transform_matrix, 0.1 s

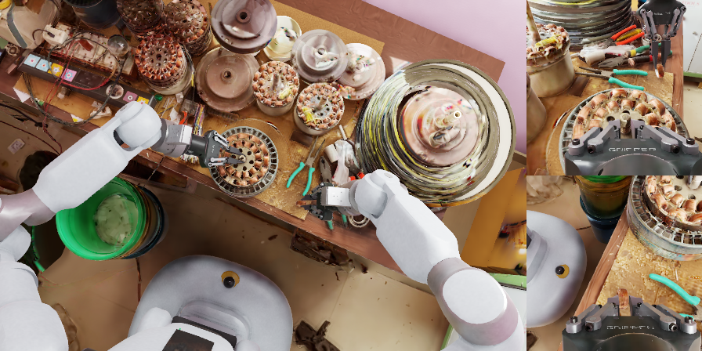R 420 -125 38, -14 44 -89, 96 29 0, 13. L 471 59 80, 14 -76 -64, -98 -17 0, 15. Camera 295 -47 1351, 12 3 -99, 33 -94 1
right matrix: -0.257 0.957 -0.135 0.420 0.848 0.290 0.444 -0.125 0.464 0.000 -0.886 0.038; gripper: 0.013
left matrix: 0.109 -0.985 0.135 0.471 -0.630 -0.174 -0.757 0.059 0.769 -0.002 -0.639 0.080; gripper: 0.015

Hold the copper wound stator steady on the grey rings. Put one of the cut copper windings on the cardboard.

right matrix: -0.258 0.957 -0.135 0.420 0.847 0.291 0.445 -0.124 0.465 0.000 -0.885 0.031; gripper: 0.000
left matrix: 0.110 -0.985 0.135 0.472 -0.630 -0.174 -0.757 0.059 0.769 -0.002 -0.639 0.080; gripper: 0.000
